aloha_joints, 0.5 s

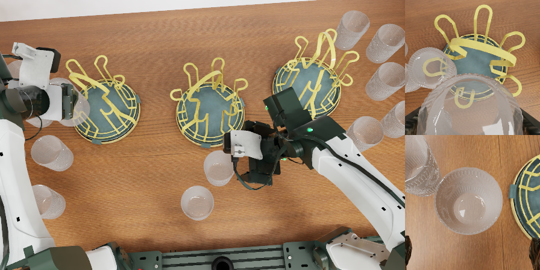R joints 23 79 53 -47 -32 -59, 224 -57 144, 4 58 -82, 100 -5 1, 93. L joints 19 85 88 -63 16 27, 350 323 274, 54 -11 -83, -20 -98 0, 68. Camera 15 32 903, 34 0 -94, -6 -100 -2
[0.336, 1.488, 1.537, -1.104, 0.282, 0.464, 0.73, 0.399, 1.374, 0.921, -0.813, -0.550, -1.033, 0.99]

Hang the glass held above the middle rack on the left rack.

[0.344, 1.493, 1.388, -0.974, 0.293, 0.467, 0.29, 0.480, 1.425, 0.846, -0.652, -0.526, -0.937, 1.00]
